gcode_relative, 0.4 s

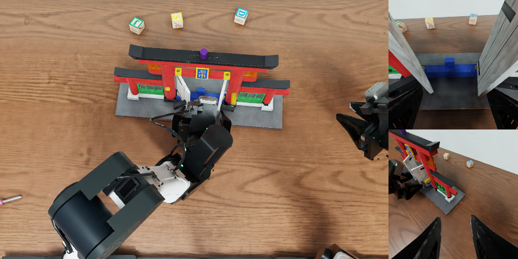R 307 -278 218, 66 56 -50, 64 -77 0, 39. L 366 7 62, 88 -8 -46, -10 -99 -2, 87. Camera 31 37 885, 33 -1 -94, 1 -100 1

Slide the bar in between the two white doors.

T1 G91 G1 X0.0 Y0.0 Z0.0 A0.0 B0.0 C0.0 S39.7
T2 G91 G1 X0.1 Y0.0 Z0.7 A0.1 B0.0 C0.3 S92.2
